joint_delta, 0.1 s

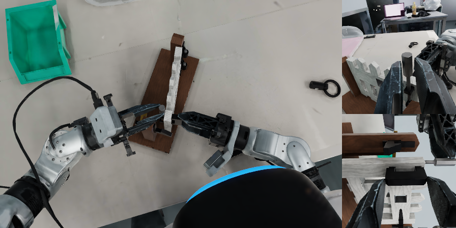R joints 5 -17 0 -16 -72 -52 1, 231 -21 105, 57 82 0, 0 0 100, 45. L joints -58 70 -87 -4 -69 -43 -40, 246 27 165, 8 -100 1, -99 -8 -11, 11. Camera 91 48 675, 27 -8 -96, -30 -95 0

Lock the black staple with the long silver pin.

R500500500500500500500455 L500500500501501499499489
